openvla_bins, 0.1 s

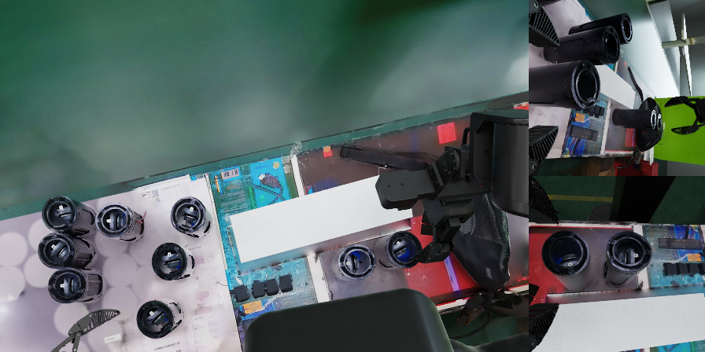R 258 99 1036, -17 50 85, -20 -86 46, 88. L -232 281 1049, 78 -44 45, 54 83 -12, 88. Camera 1206, 0 -18 -98

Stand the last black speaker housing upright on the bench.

128 128 128 128 128 128 213 126 130 127 127 127 127 214
